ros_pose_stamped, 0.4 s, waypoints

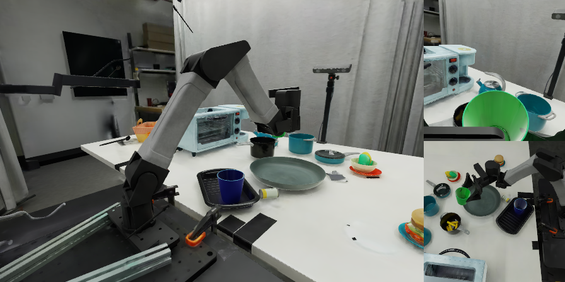R 575 -12 170, 80 60 -1, 60 -80 8, 67. Camera -155 -383 327, 68 69 -26, 70 -71 -3
pose: {position: {x: 0.5746, y: -0.0123, z: 0.1700}, orientation: {x: -0.664, y: -0.253, z: -0.676, w: 0.196}}
gripper: {position: 0.0665}

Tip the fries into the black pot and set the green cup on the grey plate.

pose: {position: {x: 0.5296, y: -0.0517, z: 0.1391}, orientation: {x: -0.730, y: -0.193, z: -0.639, w: 0.142}}
gripper: {position: 0.0616}
